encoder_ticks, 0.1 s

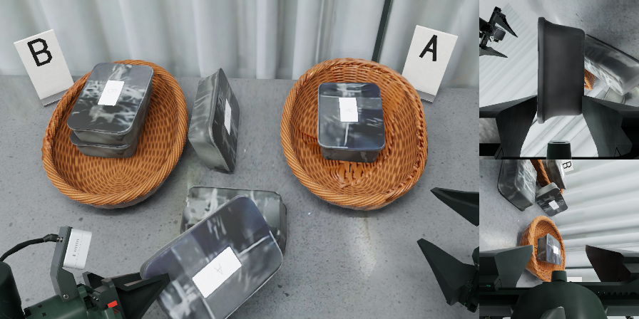R joints -20 68 30 14 -55 83, 334 -210 180, 76 61 -24, 32 -3 95, 80. L joints 6 53 20 6 56 -24, 259 133 155, 58 -78 -24, 44 55 -71, 49. Camera -1 1 699, 64 5 -77, 4 -100 -3
1826,2819,2389,2212,1425,2995,80,2116,2656,2273,2119,2689,1779,49

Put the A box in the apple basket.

1826,2812,2394,2222,1422,2993,80,2115,2650,2276,2128,2699,1785,5
